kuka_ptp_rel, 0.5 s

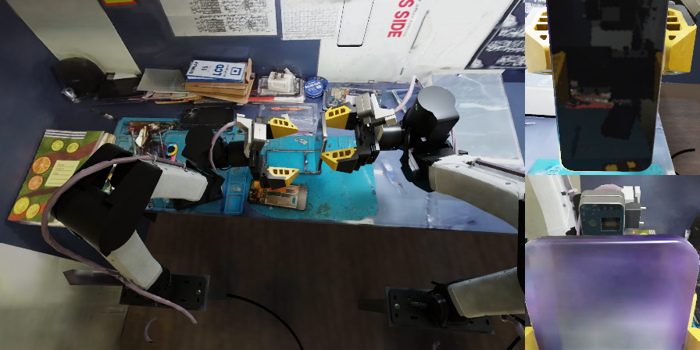R joints 16 94 44 46 -77 -3, 291 -54 234, -6 100 -1, 100 6 -2, 69. L joints -26 106 36 79 60 -10, 286 11 195, 6 -100 8, -100 -5 3, 93. Camera -4 3 739, 39 11 -91, 7 -99 -9

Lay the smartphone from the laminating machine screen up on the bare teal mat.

R: GRIP(58.6)
L: PTP_REL {A1 -3.28, A2 1.80, A3 3.67, A4 -2.93, A5 -3.57, A6 1.34}
L: GRIP(94.0)
